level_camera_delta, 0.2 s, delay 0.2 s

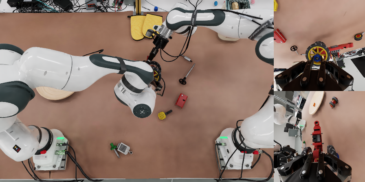R 53 887 518, -50 65 -57, 16 72 68, 17. L 68 860 404, 15 69 71, -92 -17 36, 28. Camera 1045, -1 93 36, 100 1 0

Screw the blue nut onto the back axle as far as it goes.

R500500500500500500483 L501503499510548556472
